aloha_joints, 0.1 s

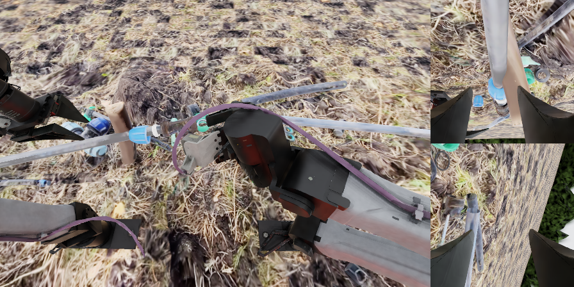R joints 56 52 36 -13 28 -73, 250 -93 469, 82 38 -42, 40 14 90, 64. L joints 25 86 79 -86 11 -73, 234 306 437, 2 -21 -98, 99 14 -1, 52. Camera -13 -53 818, 48 1 -88, 1 -100 -1
[0.436, 1.510, 1.375, -1.507, 0.198, -1.274, 0.60, 0.985, 0.913, 0.624, -0.220, 0.496, -1.271, 0.73]

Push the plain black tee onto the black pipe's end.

done
